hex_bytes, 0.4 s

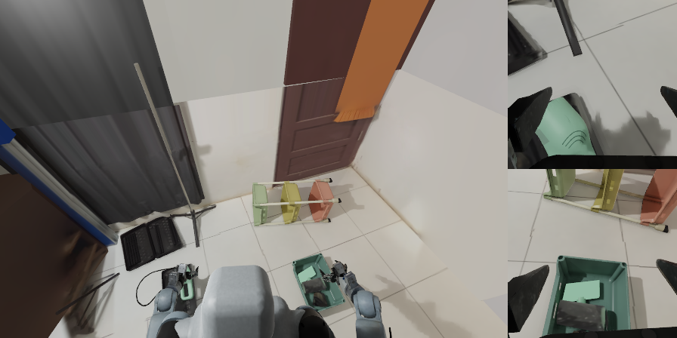R 414 1182 413, -21 63 74, 92 -13 37, 101. L -383 1343 461, 10 65 75, 99 -2 -11, 101. Camera 1550, 1 72 70, 100 -1 0

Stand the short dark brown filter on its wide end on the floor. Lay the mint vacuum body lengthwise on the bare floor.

68A7EB9255385F17240005B67477B39F9631615000
